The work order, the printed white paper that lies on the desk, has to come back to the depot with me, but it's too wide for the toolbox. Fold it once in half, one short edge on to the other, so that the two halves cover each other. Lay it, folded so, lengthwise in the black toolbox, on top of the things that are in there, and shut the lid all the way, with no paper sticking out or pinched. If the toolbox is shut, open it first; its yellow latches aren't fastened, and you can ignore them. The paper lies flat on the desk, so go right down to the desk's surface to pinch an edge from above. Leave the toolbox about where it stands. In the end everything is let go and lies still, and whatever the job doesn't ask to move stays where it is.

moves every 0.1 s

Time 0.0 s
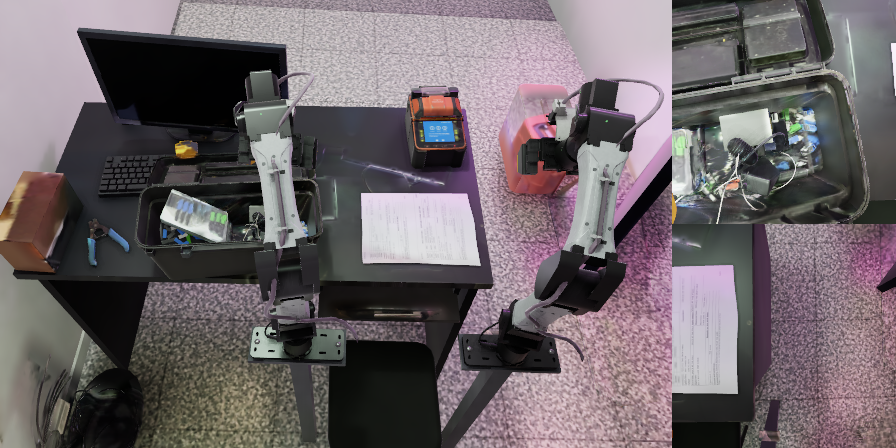C555 R613713433503588547600499496094 L476712439502588548600502492094

R494513504496500500460
R489527508493500500460
R486534512491500501472
R486536514490501501490
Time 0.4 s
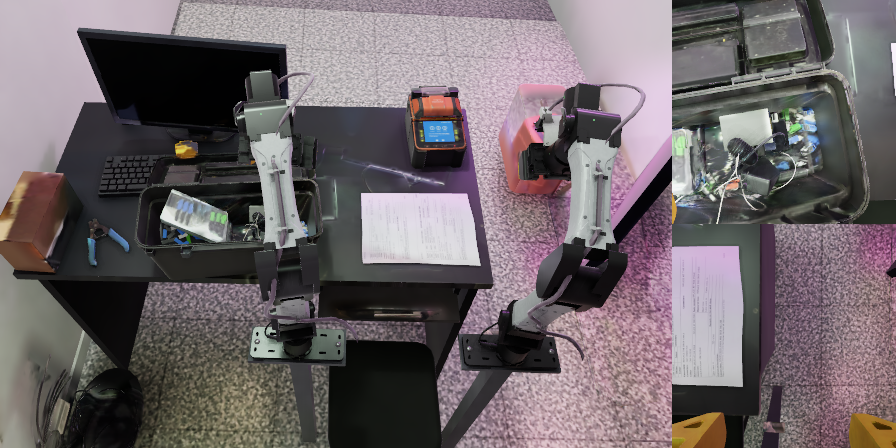C555 R609722435501592539600499498047 L476712439502588548600502492094

R485536514490502500495
R485535514491502500500
R485535514491503500500
R485536514490503500500
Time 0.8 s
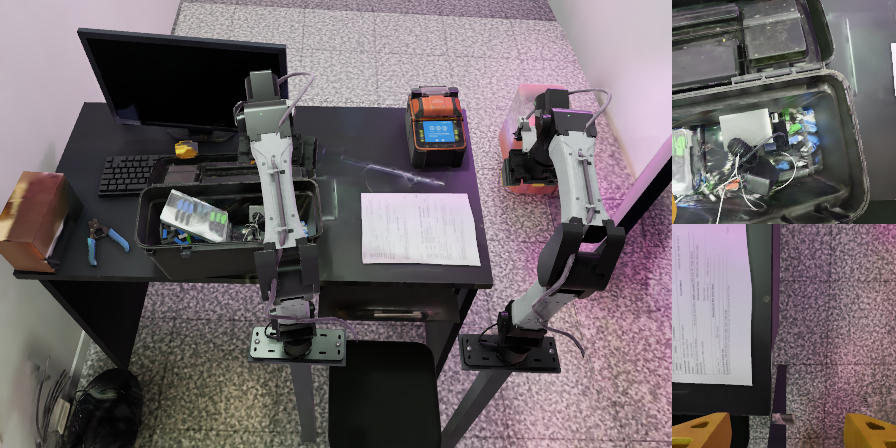C555 R605732439501596529600500499045 L476712439502588548600502492094

R485535513490503500500
R485536514490503500500
R485536514491502500500
R484536514491502500500
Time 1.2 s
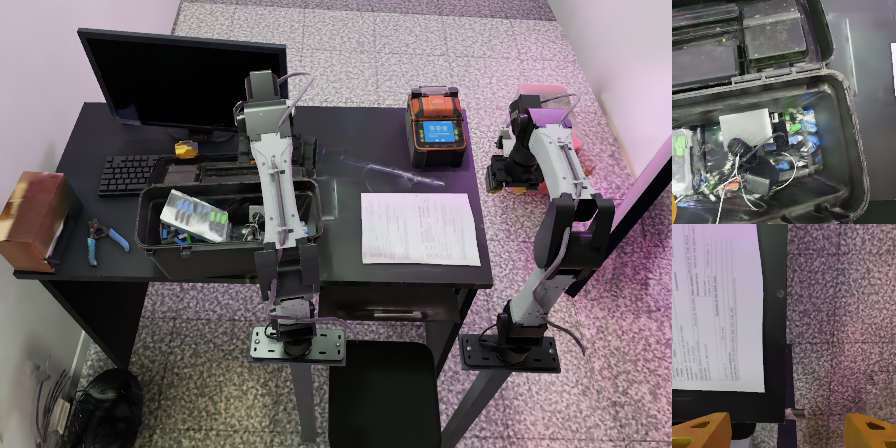C555 R599746443500599515600500499045 L476712439502588548600502492094

R484537512490502500500
R484537513490502500500
R485536513491502500500
R487538511494501500500
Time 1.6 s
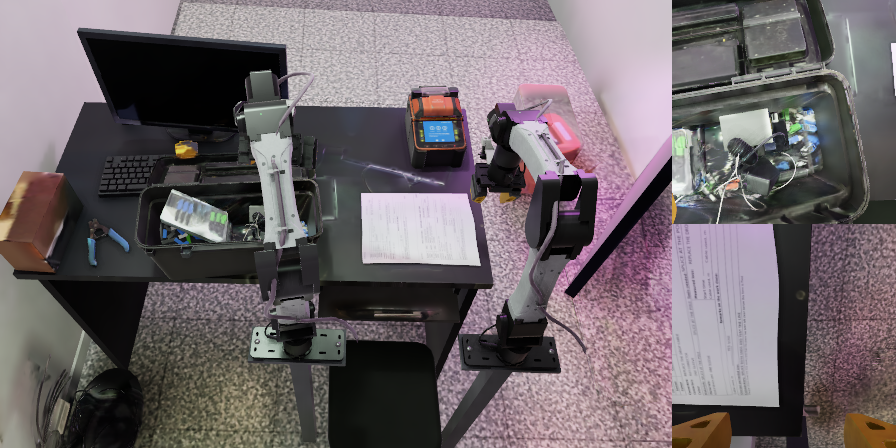C555 R595759447500600502600500498045 L476712439502588548600502492094

R489537510496501500500
R491536506496501500500
R493526503497501500500
R495522502
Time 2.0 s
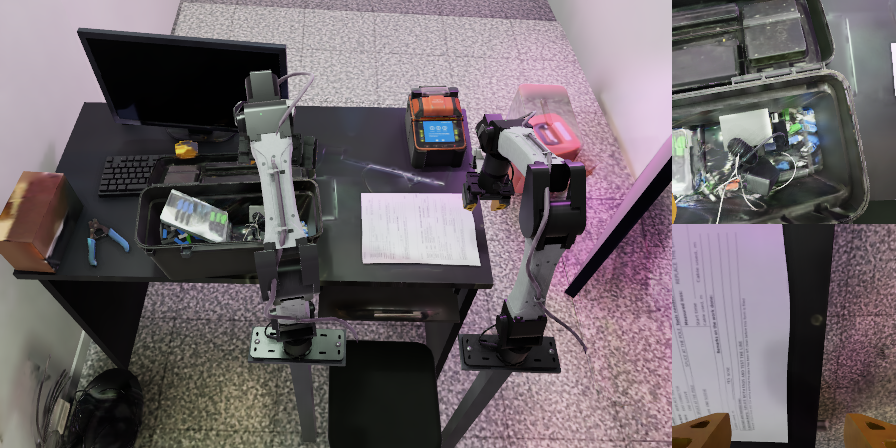C555 R593769448500600498600499498045 L476712439502588548600502492094

R496519502
R496521501
R496520500
R496516500
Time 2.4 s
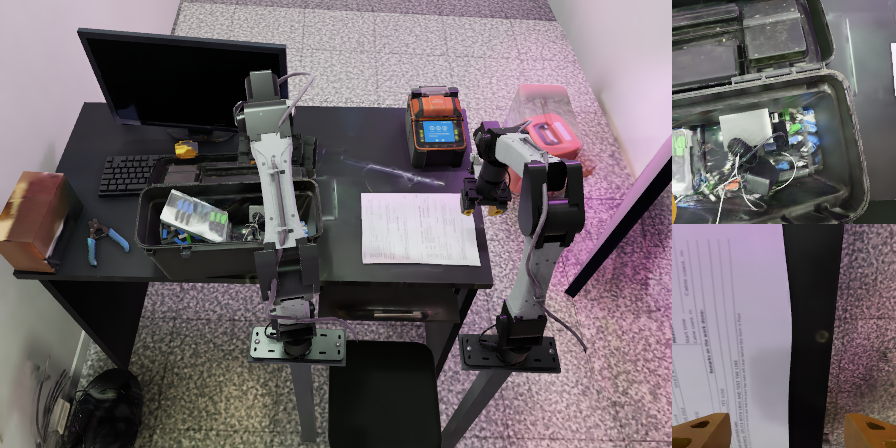C555 R593775449500600499600500497045 L476712439502588548600502492094

R497513501
R497512501
R497513501
R497513501
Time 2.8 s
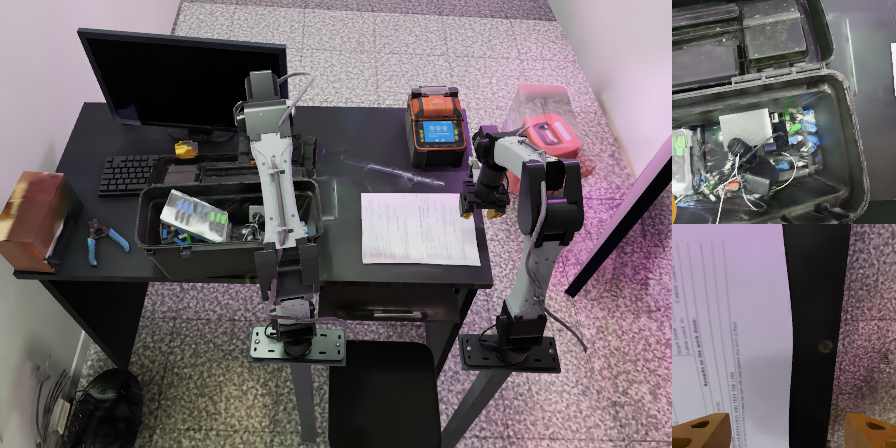C555 R593778449500600499600500497045 L476712439502588548600502492094

R497511501
R497508501
R497505501
R497504501
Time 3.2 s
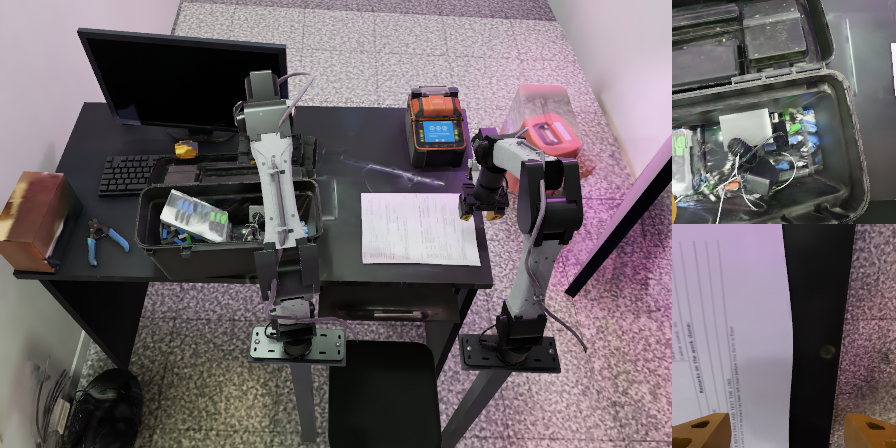C555 R593780448500600499600500497045 L476712439502588548600502492094

R497504501
R497504502
R497503501
R498502501
